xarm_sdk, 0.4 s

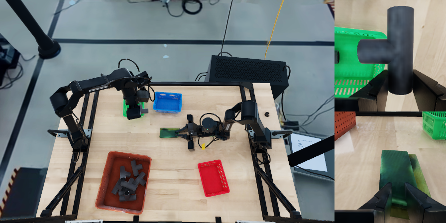R 53 -39 26, 2 96 -29, 100 -1 1, 13. L 137 175 128, -19 -9 -98, -96 -19 20, 23. Camera -297 13 1031, 43 0 -90, 1 -100 0
right.set_servo_cartesian([52.6, -38.7, 26.3, 177.9, -73.1, 91.3])
right.set_gripper_position(138)
left.set_servo_cartesian([136.7, 175.5, 127.7, 168.5, -2.7, -78.2])
left.set_gripper_position(244)

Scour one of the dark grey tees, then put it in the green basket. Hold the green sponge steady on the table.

right.set_servo_cartesian([52.4, -39.6, 22.9, 178.9, -71.6, 90.2])
right.set_gripper_position(129)
left.set_servo_cartesian([181.4, 217.1, 93.0, 161.0, -0.7, -86.2])
left.set_gripper_position(0)
